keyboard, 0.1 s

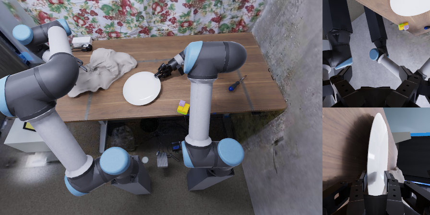R -43 906 755, -82 39 -43, -35 -92 -18, 32. L -434 696 582, 81 35 -47, 56 -22 80, 84. Camera 968, -2 87 50, 100 2 0

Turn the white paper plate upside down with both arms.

R> d1 f4 i1 l1 z6 L> a5 r2 s3 i2 e1 j1
